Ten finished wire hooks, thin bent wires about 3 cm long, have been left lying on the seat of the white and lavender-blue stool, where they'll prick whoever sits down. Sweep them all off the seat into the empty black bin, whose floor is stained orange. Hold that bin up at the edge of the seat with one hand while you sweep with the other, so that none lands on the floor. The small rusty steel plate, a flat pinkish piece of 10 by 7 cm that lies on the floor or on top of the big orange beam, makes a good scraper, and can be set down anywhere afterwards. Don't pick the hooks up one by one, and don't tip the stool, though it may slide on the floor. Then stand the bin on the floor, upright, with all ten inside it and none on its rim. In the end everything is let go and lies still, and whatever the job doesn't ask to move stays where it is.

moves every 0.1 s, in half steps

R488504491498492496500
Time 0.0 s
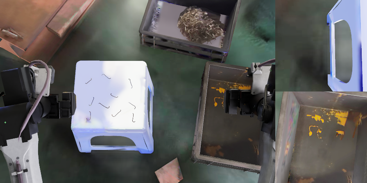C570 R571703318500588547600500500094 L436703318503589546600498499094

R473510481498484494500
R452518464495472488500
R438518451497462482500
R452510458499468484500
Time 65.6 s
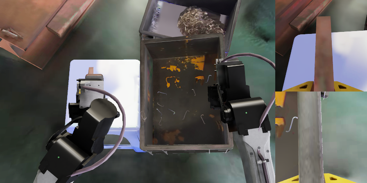C570 R557710327513585552599485499013 L464691321486550585599516506014

L506524504492520494500
L512522503494520494500
L514524503494518492500
L514522503494518492500
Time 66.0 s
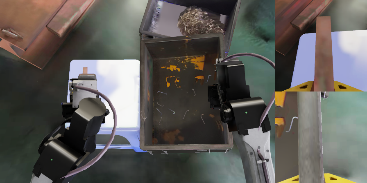C570 R557710327513584552599485499013 L460692321487551585599515506014

L514522503494518492500
L516520505496518492500
L522520505496520492500
L528520505496520494500
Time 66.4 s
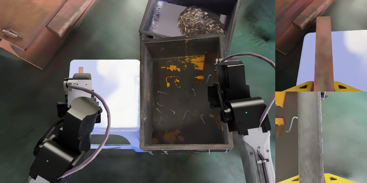C570 R557710327513584552599485499013 L458692321488552585599514506014

L530520503496518494500
L530518503496518494500
L530518503496516494500
L530518503496516494500
L530518503496516494500
L528518503496516494500
L528516505496516494500
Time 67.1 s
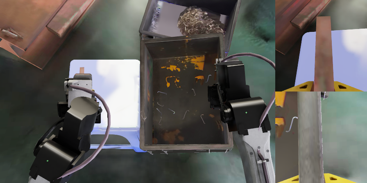C570 R557710327513584552599485499013 L459692321489552585599514504014

L526514503496516494500
L526512503498514494500
L524512503498514494500
L522512503498512494500
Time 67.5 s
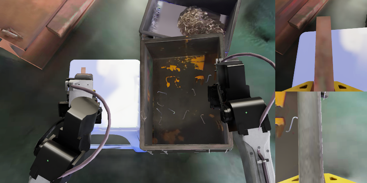C570 R557710327513584552599485499013 L459693321490552585599514503014

L522512503498512496500
L520512503498512496500
L520512503498512496500
L520512501498512496500
L520512501498512494500
L520512501498512494500
L520510503498512494500
L520510503498512494500
L520510503498510496500
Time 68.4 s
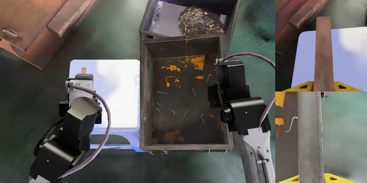C570 R557710327513584552599485499013 L459693321491553585599514502014

L520510503498510496500
L520510503498510496500
L518510503498510496500
L548512500500512504500
L580514496503514512500
L594516496505514516500
L590520500505508520500
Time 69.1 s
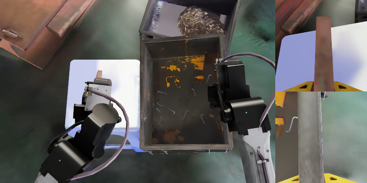C570 R557710327513584552599485499013 L470693319494550586598522494014

L584516500507504522500
L580512500509502520500
L582508500509502520500
L584500498511502518500
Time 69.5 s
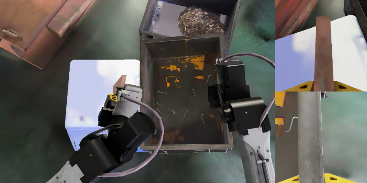C570 R557710327513584552599485499013 L485697318491547588593535491014

L576494498513500515500
L558510497510498510500
L540526500508498506500
L532540499498500504500
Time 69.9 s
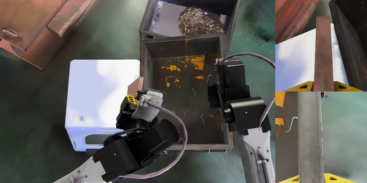C570 R557710327513584552599485499013 L494698318490542590591540492014

L528560495488504509500
L532560495486504511500
L536550494488504509500
L538536494492504504500
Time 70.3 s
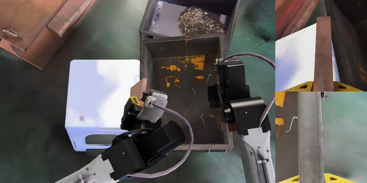C570 R557710327513584552599485499013 L495701318487542590590544493014

L548534494490506500500
L556534493490506498500
L560534491488508495500
L558532491488506495500
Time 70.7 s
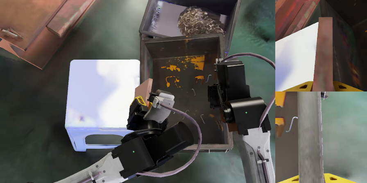C570 R557710327513584552599485499013 L499702318486541590589546493014

L556530491488506495500
L558530491490508494500
L556530491490508494500
R496498498 L554524491490506496500
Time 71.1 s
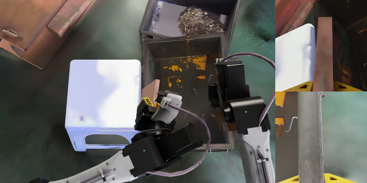C570 R558710327515584552598483499013 L504703318486543589589545492014

R494498498 L554520491490506496500
R494498498 L542520492492506494500
R496498498 L528518495494504496500
L516508497
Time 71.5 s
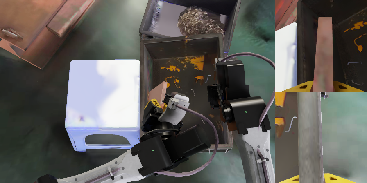C570 R557710327513585552599485500013 L509705317489546588590543489014

L514506497
L506482502502500492500
L498456506505500484500
L476438509505500474500
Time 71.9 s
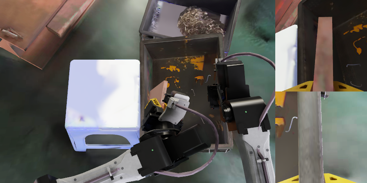C570 R557710327513585552599485500013 L509703317490545589591540490014

L457426512502500466500
L428432509500500464500
L418452506499502468500
L424480502495506476500
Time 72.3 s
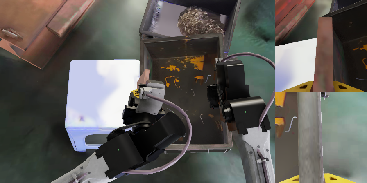C570 R557710327513585552599485500013 L496691320495543590598521495014

L428512499489510486500
L436528501488512491500
L442530499488514491500
L442524499489516488500
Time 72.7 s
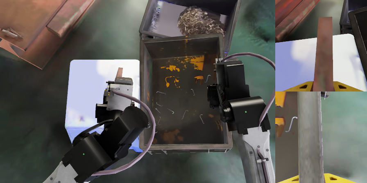C570 R557710327513585552599485500013 L481692321496546589599514497014

L444520499489516486500
L452518498489518488500
L482518497492520490500
L496520498492522490500
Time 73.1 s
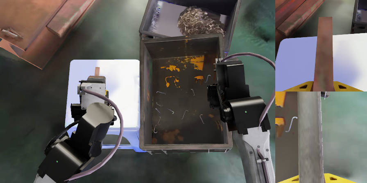C570 R557710327513585552599485499013 L468692321497548588600508499014

L500522502492522490500
L496520502494520490500
L500514500496520490500
L508512500498520490500
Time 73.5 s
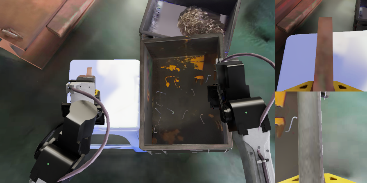C570 R557710327513585552599485499013 L462693321499549587600506498014

L512510499498518490500
L514512501496518492500
L512512501496518492500
L510510502498518492500
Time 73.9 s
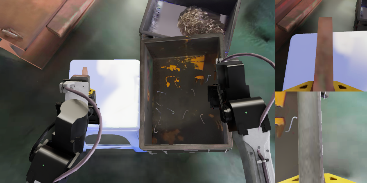C570 R557710327513584552599485499013 L459693322500550587600504498014

L512510499498518492500
L520510499498518492500
L526508501498518494500
L528510501498518494500
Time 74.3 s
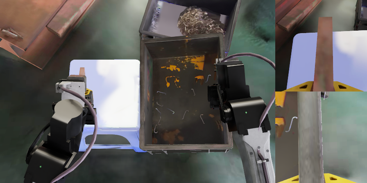C570 R557710327513584552599485499013 L458693321501550586600503497014

L526508501498516494500
L526508501500516494500
L526508501500516494500
L524510501498516494500
L524508501500514494500
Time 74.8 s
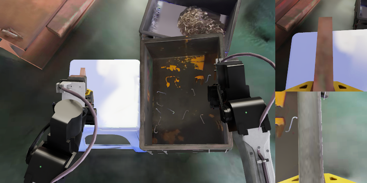C570 R557710327513584552599485500013 L458694321502550586600503496014

L524506501500514494500
L526506501500514494500
L526506501500514494500
L524506501500514494500
L524506501500514494500
L524506501500514494500
L526506501500514494500
L526506501500514494500
L524506501500514494500
L524506501500514494500
L524506501500514494500
L524506501500514494500
L526506501500514494500
L524506501500514494500
L524506501500514494500
L524506501500514494500
L524506501500514494500
R522510497498500502490 L534512500502514492500
R544518496498500504490 L542518500504512490500
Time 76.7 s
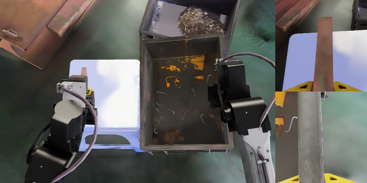C570 R558709327513584552599485500013 L460694322504549587600501494014

R564534491498500508490 L538526498502508490500
R573552483494502510490 L530528499502504490500
R571572475488498511490 L520528499502500492500
R541566480486492511490 L514518497502500494500
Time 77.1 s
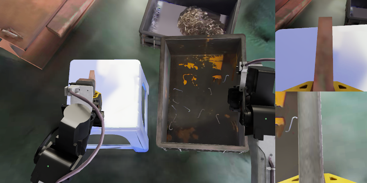C570 R572712325514583554599487493013 L464699322507548587600499492014

R533568482491492512490 L510516498
R533572482493494516490 L508514500
R545582476493498518490 L510518500
R531572477491498516490 L510516498
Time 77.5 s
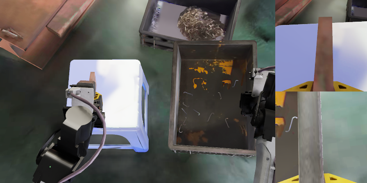C570 R581719324513584553599490491013 L464701322507547588600498493014

R527574477493498516490 L510518498496504498500
R527578477495498518490 L512524495492504500500
R539586474495502520490 L512532495488504501500
R523574475493500518490 L512532495488504501500
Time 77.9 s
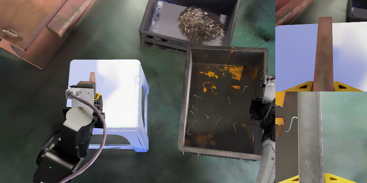C570 R590727321514584553599492487013 L464701322506547588600499494014

R521576475493498520490 L512538495486506501500
R523582479495498522490 L512546493484506503500
R535594474495500524490 L512552493480506503500
R517586477491498524490 L512552493480506503500
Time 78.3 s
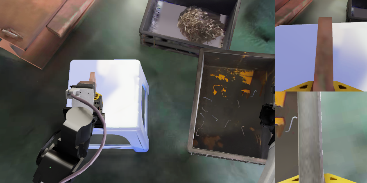C570 R599733318515583554598493483013 L464701322506547588600498494014

R509596478491498526490 L512552493482506503500
R505604482495496526490 L512552493482506503500
R501594484495498526490 L512552493482506503500
R487598479491496526490 L512552493480506503500
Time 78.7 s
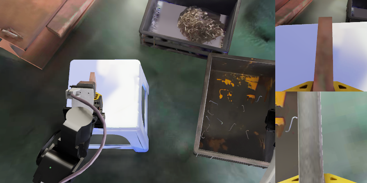C570 R605741317515584553598495481013 L464701322506547588600498494014

R475600481491494526490 L512552493482506503500
R475604473485496523490 L512550493482506503500
R476608459477496519490 L512552493482506503500
R476590459479496517490 L512550493482506503500
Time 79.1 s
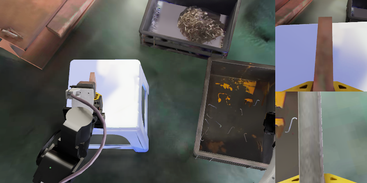C570 R605748317513585552598497480013 L464701322506547588600498494014

R474578463481496517490 L512550493482506503500
R472570465481494517540 L512550493482506503540
R474564467483494515540 L512550493482506503540
R474562467483494515530 L514542495484506503524
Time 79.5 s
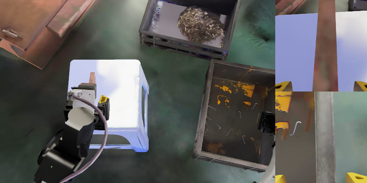C570 R605750316511585551598498481052 L464705321506551586600500493054

R478564465483496513505 L514522499490506500500
R478564465482496511500 L510514502494504500500
R480564465480496511500 L506508502
R478566463481496513500 L506508500
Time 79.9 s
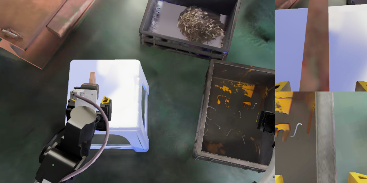C570 R605749317511584552598499481055 L464707321507553585600500492056

R478566461481496513500 L506508500
R477528441481496513500 L503486470
R478492419481496513500 L501462440500502498500
R482448419490496508500 L495414438510498494500
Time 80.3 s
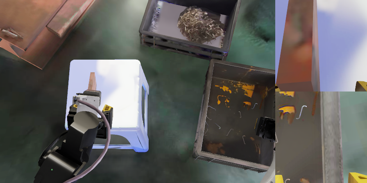C570 R602746309508587548598503480055 L465707314508558581599502489056

R491418438502494504500 L488374451520492491500
R485418447504492508500 L482360467522488489500
R482424451505492512500 L483366473520486491500
R484468467503490512500 L485408489516488493500
